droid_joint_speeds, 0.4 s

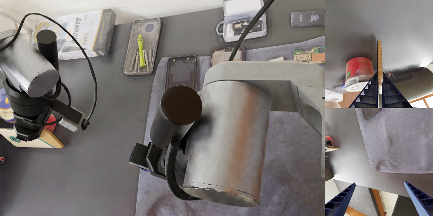R joints -62 -57 64 -128 -68 59 6, 270 -3 165, 11 49 -87, -20 -84 -50, 103. L joints -78 48 -100 -59 81 78 149, 393 405 65, -19 47 -86, -97 4 24, 8. Camera 141 -213 722, 39 38 -84, 11 -92 -37

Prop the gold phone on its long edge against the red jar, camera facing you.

[0.00, 0.00, 0.00, 0.00, 0.00, 0.00, 0.00, 0.00, 0.03, -0.05, 0.00, 0.11, 0.00, -0.03, 0.05, 1.00]
